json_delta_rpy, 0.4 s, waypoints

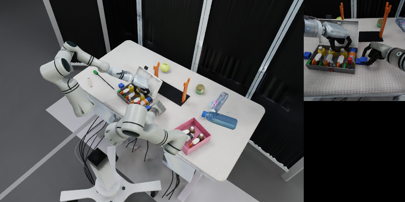R 341 -19 18, -9 82 -56, 99 3 -12, 27, tips -16 96 110, -32 120 134, -29 87 77, -41 86 60, -60 81 54. L 388 81 45, -33 -22 -92, 60 -80 -2, 26, tips 16 95 111, 42 116 138, 36 84 80, 49 85 63, 64 81 53. Camera -328 -574 1150, 50 40 -77, 63 -78 0

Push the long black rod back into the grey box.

{"right": {"position": {"x": 0.0, "y": -0.2, "z": -0.1}, "rotation": {"roll": 0.0, "pitch": 0.1, "yaw": 0.0}, "grip": 0.00, "index": {"index_x": 0.0, "index_y": -0.1, "index_z": 0.0}}, "left": {"position": {"x": -2.1, "y": 37.3, "z": 39.9}, "rotation": {"roll": -0.2, "pitch": -0.7, "yaw": 4.4}, "grip": 0.32, "thumb": {"thumb_x": -0.1, "thumb_y": 0.2, "thumb_z": -0.3}, "index": {"index_x": -0.1, "index_y": -0.5, "index_z": -0.2}}}
